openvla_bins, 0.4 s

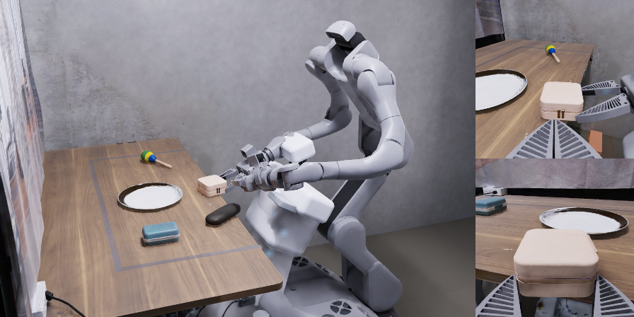R -69 115 2066, -78 50 -38, -56 -29 78, 91. L -16 92 1876, -57 10 81, 78 -21 58, 0. Camera 834, 0 -94 -34

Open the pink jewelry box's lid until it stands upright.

122 115 140 128 120 126 175 115 137 157 128 128 128 0
